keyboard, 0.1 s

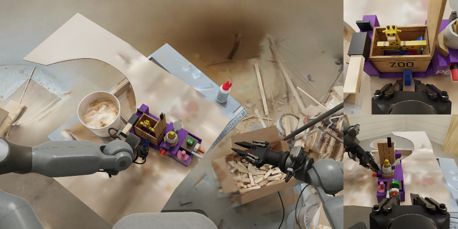R 236 928 329, -70 54 46, 55 0 83, 25. L -101 1090 391, 22 86 47, 85 7 -52, 22. Camera 1113, 1 90 44, 100 -1 0

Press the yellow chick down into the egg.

R> x2 L> r1 z5
